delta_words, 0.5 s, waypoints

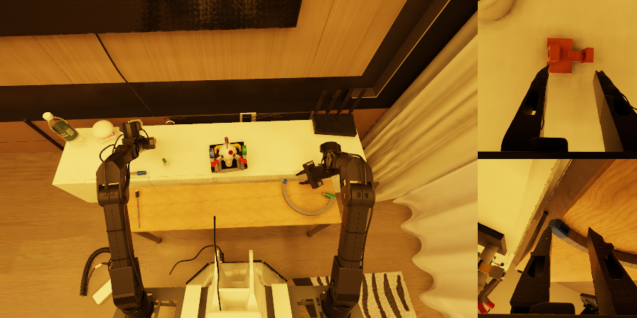R 257 935 375, -50 86 11, 38 33 -86, 29. L -418 911 547, -8 77 63, 99 -1 14, 36. Camera 982, 0 89 45, 100 0 0

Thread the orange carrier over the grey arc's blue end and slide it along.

R right 104 up 3 near 124 tipnear 22 cw 1 tipleft 6 close 1 L right 0 close 1
